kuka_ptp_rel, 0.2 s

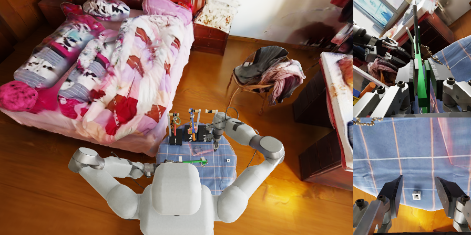R joints 39 44 -92 86 27 -40 -74, 443 -266 166, -20 -5 -98, 98 -10 -19, 43. L joints -24 -36 116 -115 2 -30 -34, 296 -22 234, 21 -97 -12, -72 -7 -69, 17. Camera -100 -13 1442, 53 2 -84, 2 -100 -1

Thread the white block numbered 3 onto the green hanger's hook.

R: PTP_REL {A1 2.45, A2 1.93, A3 -6.59, A4 1.65, A5 1.93, A6 -0.64, A7 5.22}
R: GRIP(44.2)
L: PTP_REL {A1 -1.51, A2 0.58, A3 0.26, A4 0.36, A5 -5.79, A6 -3.84, A7 4.14}
L: GRIP(0.0)
